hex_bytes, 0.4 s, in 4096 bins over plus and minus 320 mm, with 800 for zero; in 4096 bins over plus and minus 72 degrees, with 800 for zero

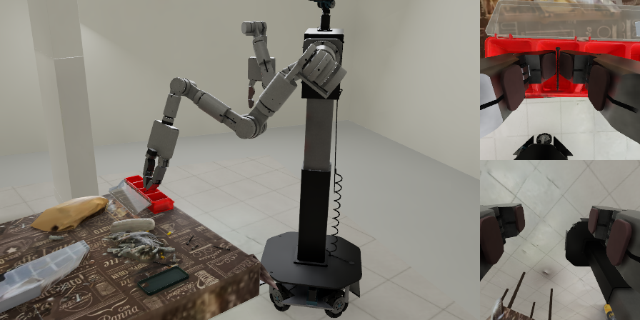R 123 661 2725, 0 100 -2, 97 0 -22, 101. L -381 797 1836, -29 94 -19, -56 0 83, 16. Base. Head 53 44. Camera 864, 0 34 94, 100 0 0

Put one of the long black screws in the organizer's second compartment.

8008008008008008000008127FB851800800800D91800800800800800
